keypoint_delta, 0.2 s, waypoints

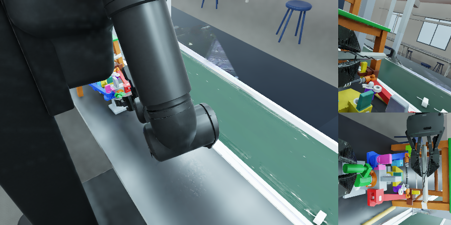R -191 622 789, -52 51 68, 80 0 60, 17. L -301 556 959, 42 17 89, 23 93 -28, 16. Camera 717, 0 66 75, 100 0 0

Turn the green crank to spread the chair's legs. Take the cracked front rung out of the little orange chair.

R500500500514500510486500490 L461500464520494488526525483
